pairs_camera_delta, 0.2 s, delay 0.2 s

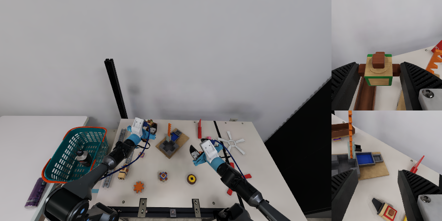R 175 185 740, -33 -31 89, 86 -48 16, 58. L -97 81 799, 36 -39 85, 93 27 -27, 54. Camera 853, 3 -70 -71

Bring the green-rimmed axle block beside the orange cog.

R: position x=-34 y=+24 z=-29 rotation rx=+5.5 ry=-11.4 rz=-3.3 grip=+1 | L: position x=+15 y=+13 z=+1 rotation rx=-11.5 ry=+4.0 rz=-6.6 grip=-42
